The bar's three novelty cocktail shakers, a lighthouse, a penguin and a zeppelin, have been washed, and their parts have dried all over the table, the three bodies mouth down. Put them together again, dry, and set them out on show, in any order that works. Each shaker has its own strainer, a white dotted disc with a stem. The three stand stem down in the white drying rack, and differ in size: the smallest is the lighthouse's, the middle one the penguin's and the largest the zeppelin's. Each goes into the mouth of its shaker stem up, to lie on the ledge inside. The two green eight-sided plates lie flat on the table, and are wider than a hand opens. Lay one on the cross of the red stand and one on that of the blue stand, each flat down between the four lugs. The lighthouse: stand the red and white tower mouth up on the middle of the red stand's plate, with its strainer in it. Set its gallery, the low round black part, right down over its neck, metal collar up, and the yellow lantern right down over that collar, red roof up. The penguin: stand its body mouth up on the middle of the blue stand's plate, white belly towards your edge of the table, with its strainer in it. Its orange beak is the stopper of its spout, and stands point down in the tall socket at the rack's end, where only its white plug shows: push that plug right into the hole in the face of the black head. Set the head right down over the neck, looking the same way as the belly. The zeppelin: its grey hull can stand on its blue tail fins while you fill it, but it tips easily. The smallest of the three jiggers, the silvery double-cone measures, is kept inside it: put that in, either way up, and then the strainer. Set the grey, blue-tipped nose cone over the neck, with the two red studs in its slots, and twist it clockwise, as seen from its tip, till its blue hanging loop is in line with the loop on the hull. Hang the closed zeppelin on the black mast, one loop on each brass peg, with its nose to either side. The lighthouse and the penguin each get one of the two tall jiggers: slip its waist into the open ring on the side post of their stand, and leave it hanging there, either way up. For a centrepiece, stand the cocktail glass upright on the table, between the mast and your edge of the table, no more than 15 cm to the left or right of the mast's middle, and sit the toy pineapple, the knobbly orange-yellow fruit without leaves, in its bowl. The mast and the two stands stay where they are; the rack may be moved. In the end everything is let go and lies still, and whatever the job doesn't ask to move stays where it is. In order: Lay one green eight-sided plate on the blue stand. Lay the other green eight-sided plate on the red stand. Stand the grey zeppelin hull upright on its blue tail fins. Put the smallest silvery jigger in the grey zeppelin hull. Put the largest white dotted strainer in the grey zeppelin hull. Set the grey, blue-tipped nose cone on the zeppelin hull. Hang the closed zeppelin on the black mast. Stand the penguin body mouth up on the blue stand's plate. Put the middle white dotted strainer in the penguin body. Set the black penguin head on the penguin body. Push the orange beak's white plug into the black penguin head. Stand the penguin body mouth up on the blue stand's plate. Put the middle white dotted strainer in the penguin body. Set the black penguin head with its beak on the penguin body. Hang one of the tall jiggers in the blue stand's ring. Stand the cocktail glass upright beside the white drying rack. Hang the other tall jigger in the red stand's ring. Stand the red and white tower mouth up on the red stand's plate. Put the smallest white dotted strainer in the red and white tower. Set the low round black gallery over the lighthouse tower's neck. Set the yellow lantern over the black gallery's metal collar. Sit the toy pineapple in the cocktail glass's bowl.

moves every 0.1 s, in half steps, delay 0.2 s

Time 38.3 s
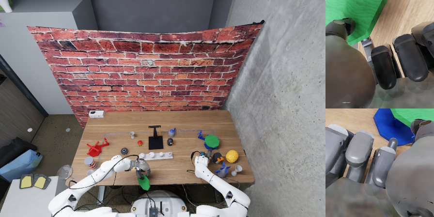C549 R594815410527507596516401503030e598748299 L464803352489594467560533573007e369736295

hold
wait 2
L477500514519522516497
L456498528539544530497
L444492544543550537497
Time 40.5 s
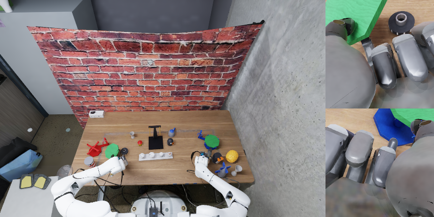C549 R594815410527507596516401503030e598748299 L396801396450508586540590515007e370722310

L384488538494488517497e499454516
L382494537492488517497
L384500538493488515497
L393522535487494516497
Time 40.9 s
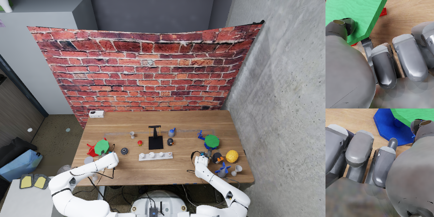C549 R594815410527507596516401503030e598748299 L374799403443506582528595513007e370716313

L398540532478498518497
L430548522476506516497
L458548516481510514497
L482530507490506510497e521492529
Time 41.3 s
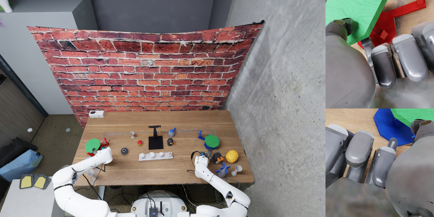C549 R594815410527507596516401503030e598748299 L356806409442510581518598500007e373713318

L493508503e511488518
L496492507
L498492508
L501496506
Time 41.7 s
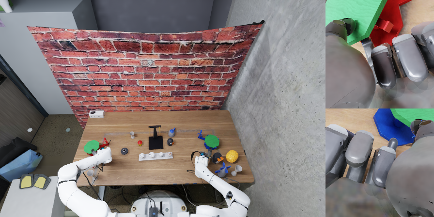C549 R594815410527507596516401503030e598748299 L354810409444512582514599495007e376713322

L501496506
L501498504
hold
hold
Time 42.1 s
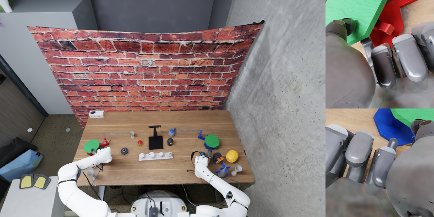C549 R594815410527507596516401503030e598748299 L354810410444512582513599495007e376713323

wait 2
L500508500
L500516498
L501520496500502500497
L501514496
L501510496
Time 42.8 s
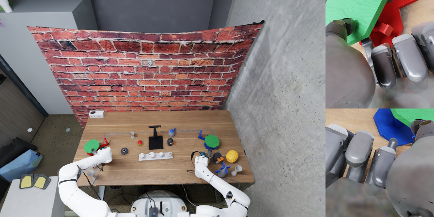C549 R594815410527507596516401503030e598748299 L354812410444511582513599496007e377714323

L498510498e505494507
L500512498e506494509
L498508500
L496508499
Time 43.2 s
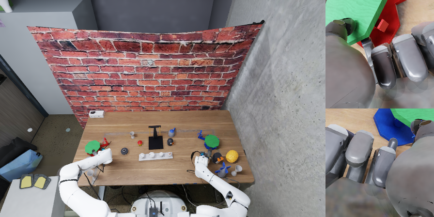C549 R594815410527507596516401503030e598748299 L354814410445511583513599496007e377714323

L498512498
L499510496
L501508494
L501506494
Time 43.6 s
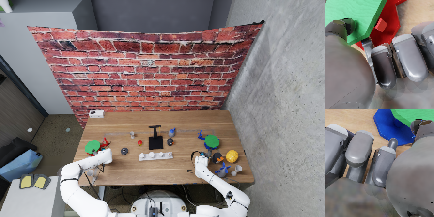C549 R594815410527507596516401503030e598748299 L354814411445510583513599497007e378714324

L501506494
L501506494
L501506494
L501506494
L501506494
L501504496
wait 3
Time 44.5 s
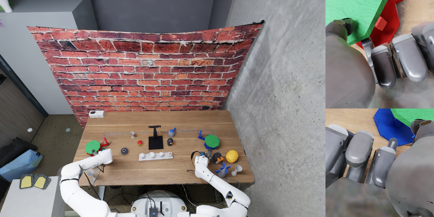C549 R594815410527507596516401503030e598748299 L354815410445511583513599496006e378714324

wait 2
L499496504
L499496504
R485496503506488491500 L500498502502500500531
R471490504510476482500 L500498502502500500531
R446490493515458468505 L500498502500500500517
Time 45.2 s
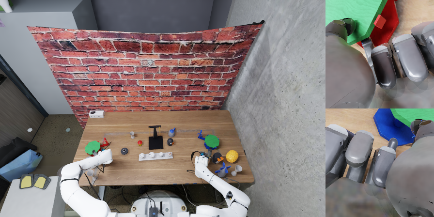C549 R593813411525504597513401500030e599747298 L354815410445511583513599496014e378715324

R429484486521444459505
R422486474521442455506 L512498480
R423486466521444455500 L527500459
R422490462521444455505 L537504448
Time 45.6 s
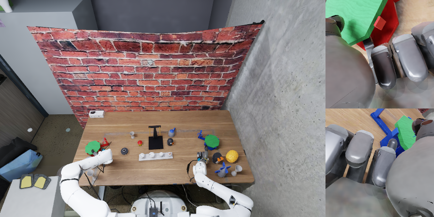C549 R580807411488485598488402484036e602746293 L355815409444510583513599496031e377715323

R423492456522444451500 L539504449
R426498454521448449506 L524502470
R430500455521450449505 L510502490e501490504
R431502459521452447505 Le504486509
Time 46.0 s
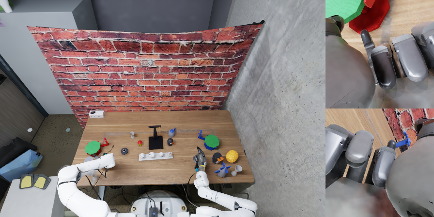C549 R563801405445480581467416457042e605743288 L361815400445511583513599495031e376715321

R437504461522454443500 L499498504
R440506465524454444505e504496491
R443506468526456444500e503496495
R450508474526458444505
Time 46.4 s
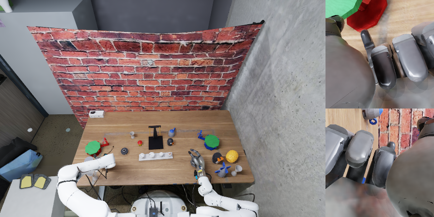C549 R547799396415496552460442430048e606742286 L361815400445511583513599496031e376714322

R452510476526458442500
R456508485530460441505
R459508490532460443500 Le504488509
R466512495532462443505 Le504486509
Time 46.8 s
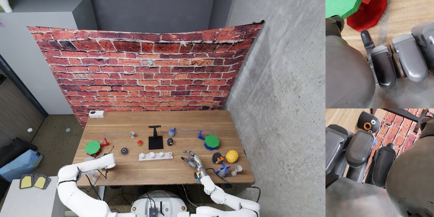C549 R534801389407527524469474409053e607740287 L361815399445511582513599496031e376713322

R470512498532464441500 L500496502
R475514503535466440505
R474512505536466442500
R478514508536466442505
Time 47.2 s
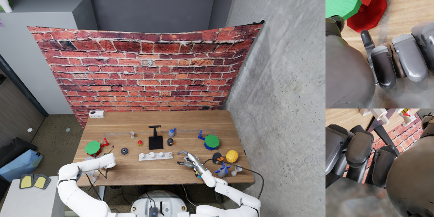C549 R527806386421561509492505400059e607736291 L361815400445511583513599496031e376712323

R480514510536466442500
R485514513538470442505e501494506
R487514514540472443500e502496502 Le506486509
R491518513542474443505 Le506484511
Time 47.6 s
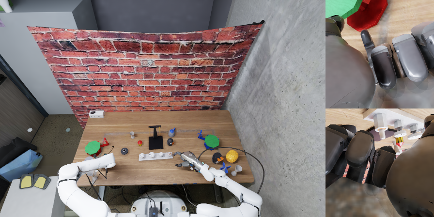C549 R523811387452587513525528407064e608733294 L361815399444511582513599496031e377712323

R494518509542474443500 L495496503
R503510513543480441505 L496498501
R509506514545484442500
R520504510547490442507
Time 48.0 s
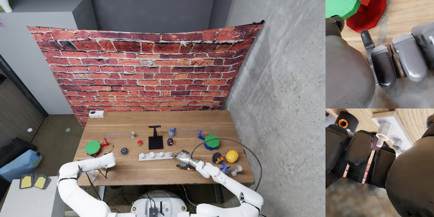C549 R523817389489593536555536425070e608732294 L361815400445511583513599496031e377710324

R531508500545494442505
R550508494544508446500
R568506496543518448500e497528463
R586512477536526454500 Le506488509
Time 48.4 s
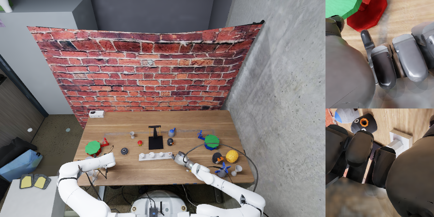C549 R532816393526571566572531438075e609732290 L361815400445511583513599496031e377710324

R597512467532532462500 Le506486509
R599514453525530468500
R599518445520526471500
R602518441516522473500 L499502496
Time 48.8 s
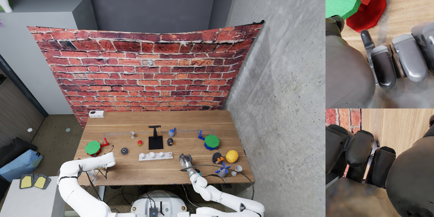C549 R551815389557539572568527431075e609737283 L361815400445511583513599496031e378709325

R603520437512520472500 L499502496
R601518433510516471500
R601518433508512471500
R603518433504508468500 Le506488509
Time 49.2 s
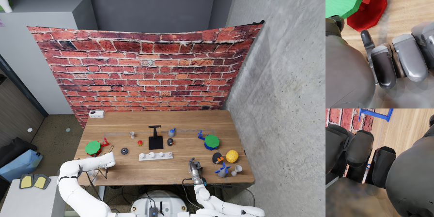C549 R572816379573517566562522425075e609738278 L361815399445511582513599496031e378708326

R605516436503506466500 Le508488510
R606510440503504464500e506486469 L499496504
R607504444502502462500e506486471
R589500455500502469500
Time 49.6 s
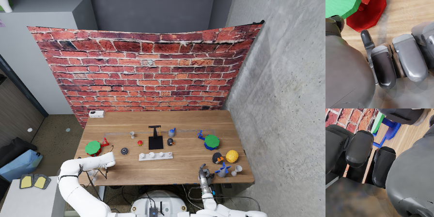C549 R590818368577499563563513423075e610736274 L361815400445511583513599496031e379707326

R568498467501500476500
R534498482500500488500
R514500493
hold
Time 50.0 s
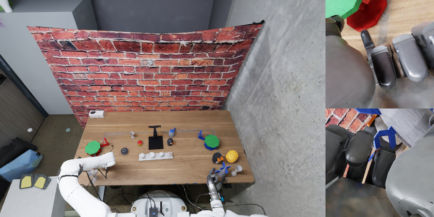C549 R606817360576482563564500423075e611733270 L361815400445511582513599496031e379707326

hold
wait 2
R513498509
R525496519
R526492524
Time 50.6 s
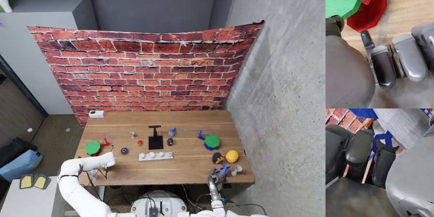C549 R606818360576483563564500423075e611733270 L361815400445511583513599496031e379707327

R522490521
R515494515
R510494510
R505496507502498500460
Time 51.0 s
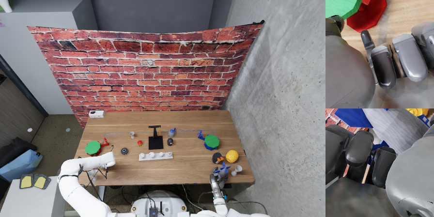C549 R611817364576483563564500423075e612732271 L361815400445511583513599496031e379707327

R503496505502498500460
R502498502502500500460
R500498502502500500460
R500498502500500500460
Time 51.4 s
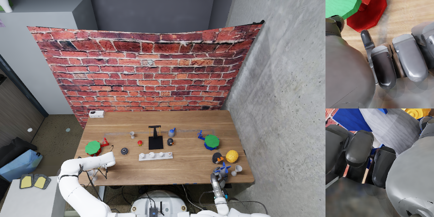C549 R612817364576483563564500423055e612732271 L361815400445511583513599496031e379707327

R500490502
R500484502
R500478502
R500474500
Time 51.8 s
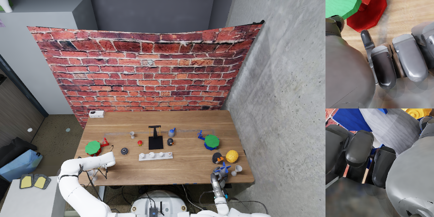C549 R612815365576483563564500423055e612730272 L361815400445511583513599496031e379707327

R500472500
R500472500
R500484498
R500496492
